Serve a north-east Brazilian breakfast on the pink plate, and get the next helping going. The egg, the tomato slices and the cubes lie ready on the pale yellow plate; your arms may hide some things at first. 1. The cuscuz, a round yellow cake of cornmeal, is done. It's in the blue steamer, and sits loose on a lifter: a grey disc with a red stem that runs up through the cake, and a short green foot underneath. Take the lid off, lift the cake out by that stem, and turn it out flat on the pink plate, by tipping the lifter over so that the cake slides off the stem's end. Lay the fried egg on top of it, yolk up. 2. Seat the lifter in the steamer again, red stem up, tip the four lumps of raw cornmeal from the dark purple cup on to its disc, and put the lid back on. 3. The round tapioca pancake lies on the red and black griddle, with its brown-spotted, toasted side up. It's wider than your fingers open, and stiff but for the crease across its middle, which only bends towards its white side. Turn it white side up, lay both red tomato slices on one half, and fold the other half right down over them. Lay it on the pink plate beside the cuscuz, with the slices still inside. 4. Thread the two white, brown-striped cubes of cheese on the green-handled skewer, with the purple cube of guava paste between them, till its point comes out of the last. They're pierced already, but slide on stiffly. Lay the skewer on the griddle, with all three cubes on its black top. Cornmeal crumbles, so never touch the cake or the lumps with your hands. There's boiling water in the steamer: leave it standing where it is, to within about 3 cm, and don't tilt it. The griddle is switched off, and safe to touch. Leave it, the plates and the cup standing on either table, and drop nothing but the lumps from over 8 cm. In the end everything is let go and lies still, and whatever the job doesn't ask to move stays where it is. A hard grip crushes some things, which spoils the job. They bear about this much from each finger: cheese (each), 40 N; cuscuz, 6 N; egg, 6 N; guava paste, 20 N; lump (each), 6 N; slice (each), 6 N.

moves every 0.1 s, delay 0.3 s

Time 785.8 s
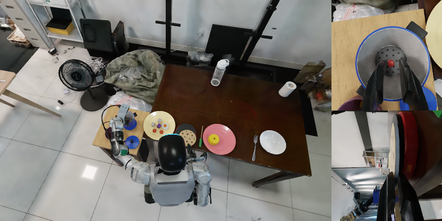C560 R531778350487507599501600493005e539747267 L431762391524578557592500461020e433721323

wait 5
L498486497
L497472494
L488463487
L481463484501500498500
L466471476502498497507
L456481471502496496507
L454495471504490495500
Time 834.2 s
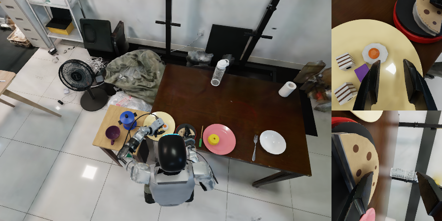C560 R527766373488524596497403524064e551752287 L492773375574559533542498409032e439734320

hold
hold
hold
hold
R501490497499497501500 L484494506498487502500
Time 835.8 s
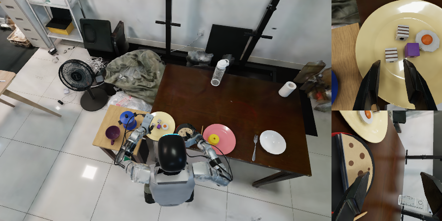C560 R528759370446535577501410543076e569740291 L470772383538568563586500449032e436735315

R508506501464501509500 L499501498
R509510500460504507500 L500501499
R509513500457507505500
R510515500455508503500
R510516500454509502500
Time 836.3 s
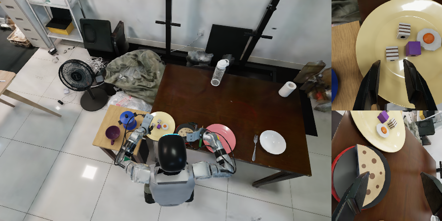C560 R528760369432554549504436577076e573734302 L470773383537568563587500450032e436736315

R511517499454510502500
R510512499469508502500
R508507499485506501500
R507500501496504500500
R504496504
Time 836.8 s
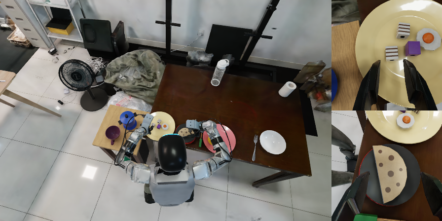C560 R529766369434574513511493599076e570730316 L470773383537568563587500450032e436736315

R503495505
R503494505502502501500
R503494505
R502495504
R502498503
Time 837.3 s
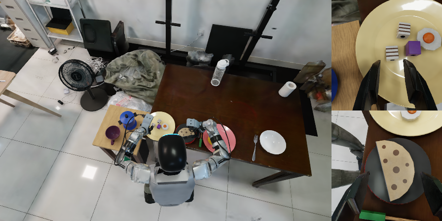C560 R531768368434575508514503599076e568730319 L469773383537568563587500450032e436736315

R501499502
hold
hold
hold
R497508502500493500500
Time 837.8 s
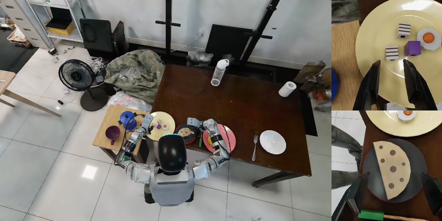C560 R531767369434574509516502599076e568730319 L470773383537568563587500450032e436736315

R494517503500487500500
R492526503500484499500
R494530500499484498500
R494528498499489498500
R494526496498494497500
R497517496498497497495
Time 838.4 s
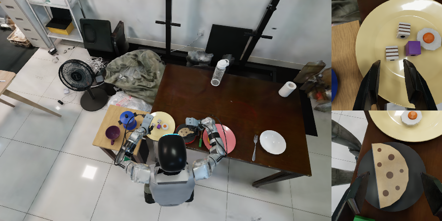C560 R528771372431573502503500600076e564731323 L470773383537568563587500450032e436736315

R497509498499498498495
R499504498500499499492
R498504498500498499492
R498503497500498499492e501497501
R500504497499499499492
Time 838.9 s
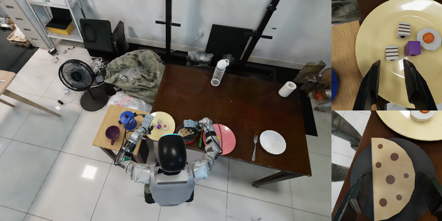C560 R527777371432574496496501600070e559732327 L470773383537568563587500450032e436736315

R498501498499499500492
R497500500500499500492
R499500500500500500495
R500500500500500500495
R500499500500500500506
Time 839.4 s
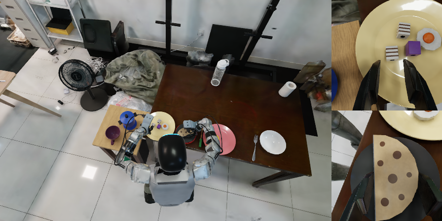C560 R526778371433574495495502600060e559732327 L470773383537568563587500450032e436736315

hold
hold
hold
R501485501
R502470500500501500500
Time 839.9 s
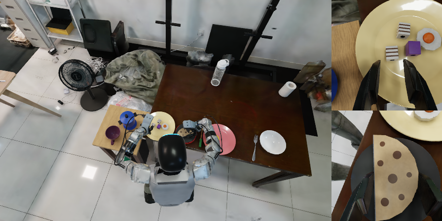C560 R526778370433574495494502600060e560731327 L470773383537568563587500450032e436736315

R509466499501508500500
R514471497501513501500
R525482495502521501500
R531486496503527501500
R537489496504531501500e526485462
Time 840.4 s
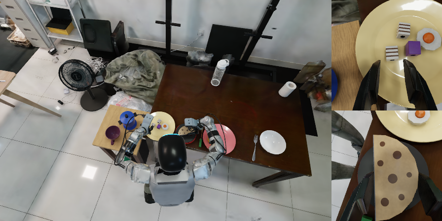C560 R529770370434575499500501600060e565728324 L470773383537568563587500450032e436736315

R538488499506532501500e521483464
R540489498506532501500
R540490498506532501500
R544489498506532500500
R546489498506532500500
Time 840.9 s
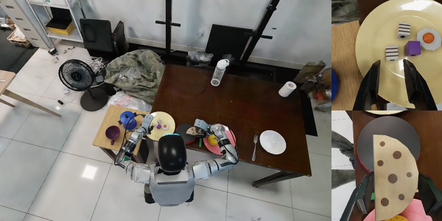C560 R545768367441576527540499591060e576723309 L470773383537568563587500450032e436736315

R549490496505532500500
R552491495505533499500
R554492492504533499500
R555495489503533499500
R558497485502533500500
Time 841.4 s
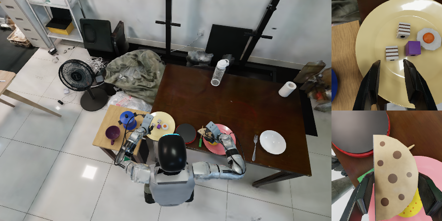C560 R565768363461576553578497562060e580719295 L470773383537568563587500450032e436736315

R560500482501534500500
R563502479500534500500
R563504477499534500500
R544502483499523499500
R524501488499512499500
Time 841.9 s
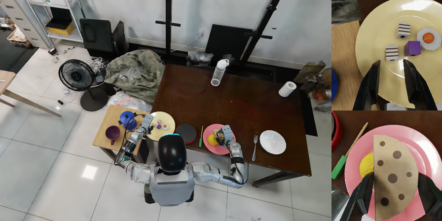C560 R587768357489574566598498519060e579720286 L470773383537568563587500450032e436736315

R510499494499504498500
R508499495
R507500495
R507499496
R506499497
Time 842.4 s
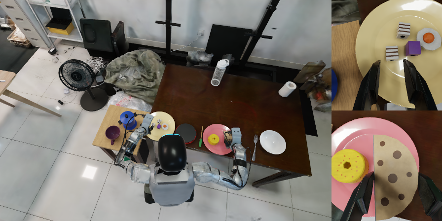C560 R598769353504575566600498495060e579721284 L470773383537568563587500450032e436736315

R504500497
R503500498
hold
hold
hold
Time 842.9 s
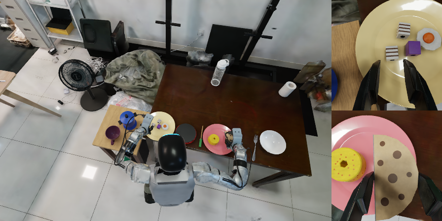C560 R600769352506575566600498494060e579721283 L470773383537568563587500450032e436736315

hold
hold
R499512508
R498525515
R498533515
R499535507
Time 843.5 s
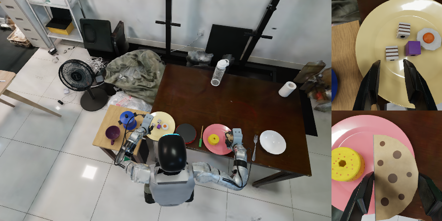C560 R600769353507575566600497493060e578722284 L470773383537568563587500450032e436736315

R499529502
R498524501
R498515500
R498508500
R498503501500499500514
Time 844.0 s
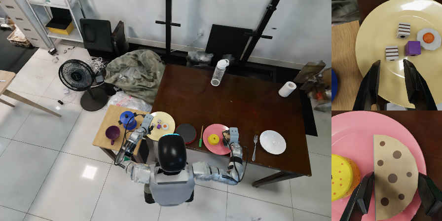C560 R600780358507575566600497493060e577728290 L470773383537568563587500450032e436736315

R497501502500499501505
R497501502
R496502500
R498502500
R498501500
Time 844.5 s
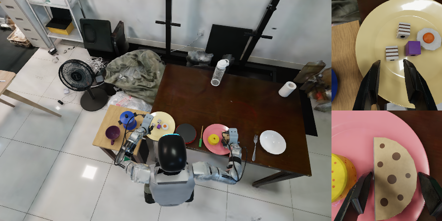C560 R600782358507575566600496493067e576729291 L470773383537568563587500450032e436736315

R498501500
hold
hold
hold
hold
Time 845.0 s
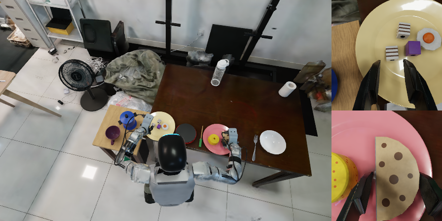C560 R599782358507575565600497494065e577729291 L470773383537568563587500450032e436736315

R500485497
R499471494
R494460497501498500500
R489457503503497501500
R466470513503488502500
R447482522503481502500
R431492527503474502500
R427497526502472502500
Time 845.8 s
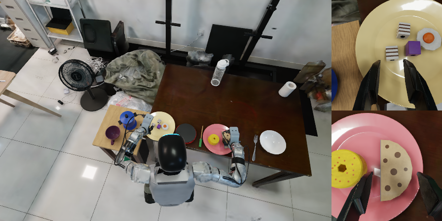C560 R597772356504576564600496498065e579723288 L470773383537568563587500450032e436736315

R426501523500472502500
R427502522500473501500
R429505519499475500500
R430507516498476499500
R429510513496478498500
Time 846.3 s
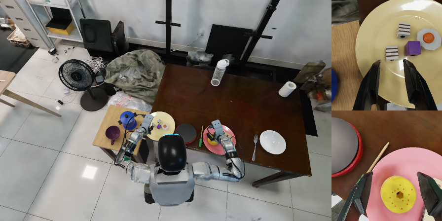C560 R567767368476572565594500535065e578724295 L470773383537568563587500450032e436736315

R429511511496480497500
R428513510496483497500
R429512510496485496500
R430511511497486495500
R431511511497486495500
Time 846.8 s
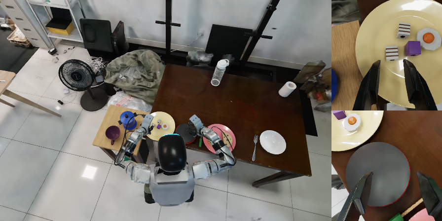C560 R533767375454572552576501565065e572729312 L470773383537568563587500450032e436736315

R444516513498489495500
R455520515499492496500
R477514511500496497500
R489505507
R499497505
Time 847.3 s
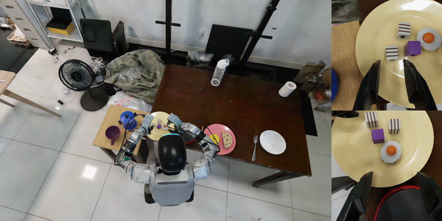C560 R502772379447576538560502580065e555734329 L470773383537568563587500450032e436736315

R497494505
R496493504
R496493505
R496495503
R498497502
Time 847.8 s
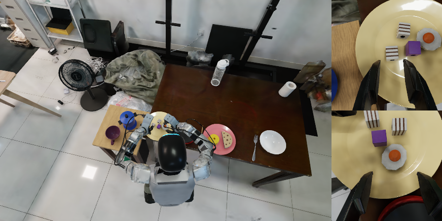C560 R499776380448577536559502581065e550734331 L470773383537568563587500450032e436736315

R498499501
hold
hold
hold
hold
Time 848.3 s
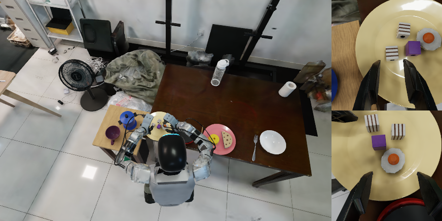C560 R498775382448576538559500581065e549734332 L470773383537568563587500450032e436736315

R493514505500499499500
R485527511500498498500
R486531513
R492527511
R499516507
R500507503
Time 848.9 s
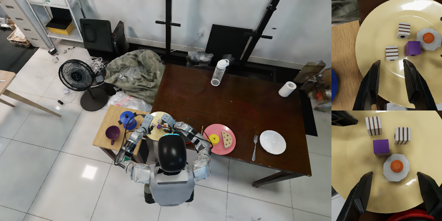C560 R494779383447576536557501582065e545734333 L470773383537568563587500450032e436736315

R502502501500499499495
R500500500500499500495
R500501500500499500495
R500501500500500500495
R501501500500500499495
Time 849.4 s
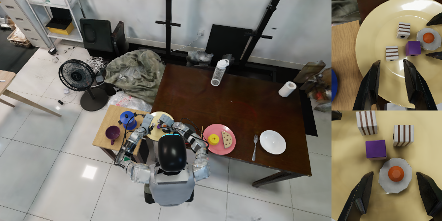C560 R493785385448577536557500582062e540735333 L470773383537568563587500450032e436736315

R500500499500500500495
R500500499500500500495
R499500499500500500495
R500501499499500500495
R500501500500500500495
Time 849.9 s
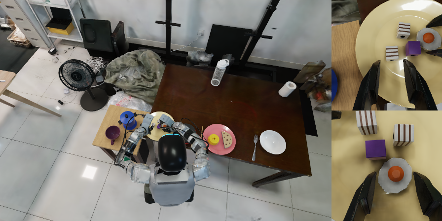C560 R492785385448577536557500582054e540735333 L470773383537568563587500450032e436736315

R500501500
hold
hold
hold
hold
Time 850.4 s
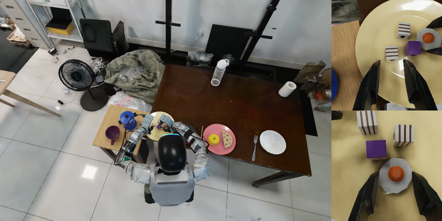C560 R492785385448577536556499583048e541735333 L470773383537568563587500450032e436736315

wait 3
R501486499
R501471499
R509464495499503501500
R515465491499505502500
R531473485500509502500
R540481479500511502500
R550483476501513502500
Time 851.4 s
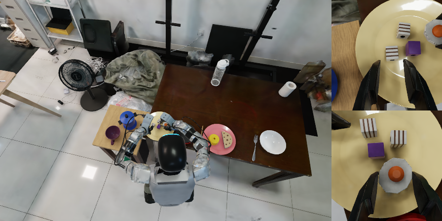C560 R495777385449578538558498582048e545733333 L470773383537568563587500450032e436736315

R554480475501514503500
R559479475502515503500
R559480475503516503500
R557483477503515502500
R555484478503515502500
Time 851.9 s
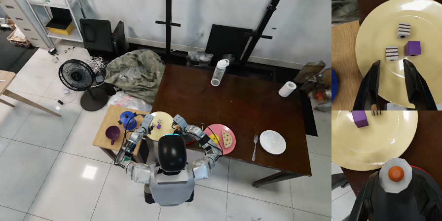C560 R517772376457578545573500569048e561735322 L470773383537568563587500450032e436736315

R554487480504514502500
R552489482504514502500
R551490485505513502500
R551491485505513501500
R553493485504513500500
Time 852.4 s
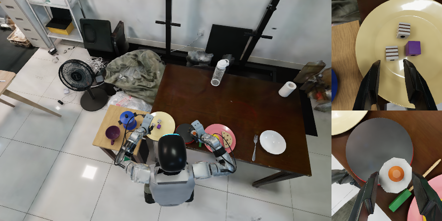C560 R544770364469578554587500550048e574733302 L470773383537568563587500450032e436736315

R557493485504514499500
R557494485504514499500
R557496483503514498500
R539496490503509498500
R522496495502505498500
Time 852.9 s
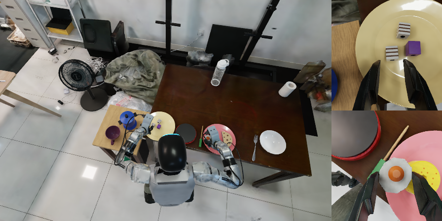C560 R565770355477576560595503532048e577727285 L470773383537568563587500450032e436736315

R508497499
R506499498
R506500497
R506499497
R504499498
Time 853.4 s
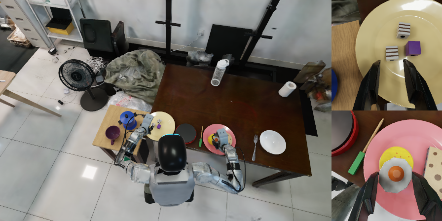C560 R576769353484574565597502523048e576726280 L470773383537568563587500450032e436736315

R502499499
hold
hold
hold
hold
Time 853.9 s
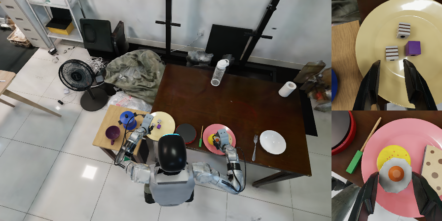C560 R577769352485575565598501522048e576725280 L470773383537568563587500450032e436736315

R498505509
R496509517
R496513517
R497516511
R499516505
R499514502
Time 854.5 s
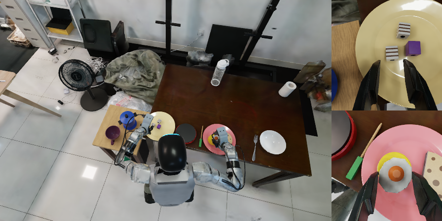C560 R576769356484574566597501522048e576727283 L470773383537568563587500450032e436736315

R500510500
R499504501
R499501502500499500511
R498500502500499500511
R499501501500500500508
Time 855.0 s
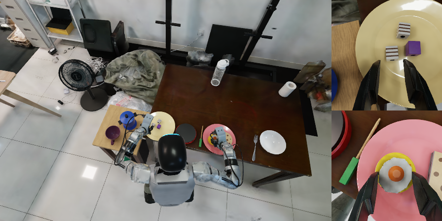C560 R576775358485575564598501522048e576729286 L470773383537568563587500450032e436736315

hold
hold
hold
hold
hold
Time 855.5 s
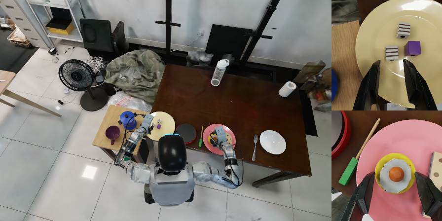C560 R575775358485575564598501522059e576729285 L470773383537568563587500450032e436736315

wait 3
R499488498
R500476496
R493469494506503502495
R486469493512506504495
R477474492519509506495
R474477491523511505495
R472486493523512503495
R472493495522512500495
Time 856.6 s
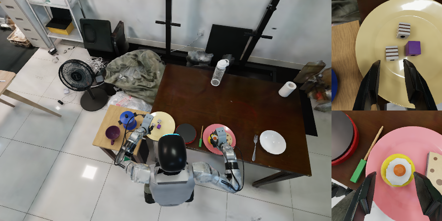C560 R573767355487570570599502517054e574729280 L470773383537568563587500450032e436736315

R474505497517511498495
R474513496514510497495
R474518498512509496495
R474523497510509496495
R474525497509508496495
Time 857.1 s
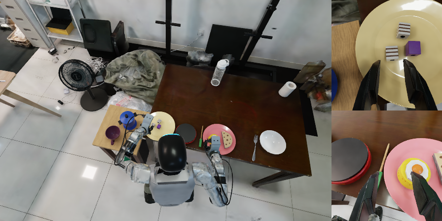C560 R563765352501546589600504497046e558739266 L470773383537568563587500450032e436736315

R473525497509508496495
R479515499506504498495
R485507500503500499495
R491500500501498500495
R492500500501498501495
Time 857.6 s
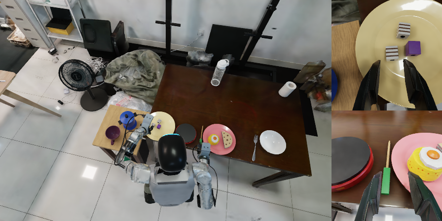C560 R556774350519532593598500480037e543744264 L470773383537568563587500450032e436736315

R492500500501498502495
R492500500500498502495
R494500499500499502495
R496500499
R498500500
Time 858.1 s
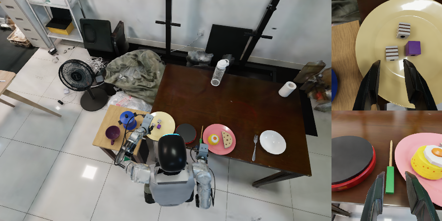C560 R554775350519530594598499480028e541745264 L470773383537568563587500450032e436736315

hold
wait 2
R500513505 L503511505498500501500
R501526510 L507521511496500502500
R504530511 L508527514496500502500
R505524510 L505527512496500503500
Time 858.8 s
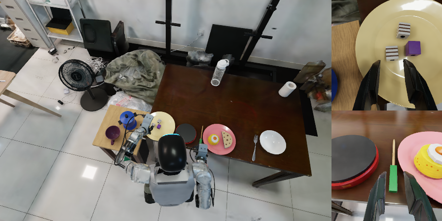C560 R553775350518530594598500481025e541745265 L470773383537568563587500450032e436736316

R504514506 L502522509498500503500
R503508502 L502517508
R502503499499500499476 L501510504
R502501500499500499476 L501505502
R501501500499500499487
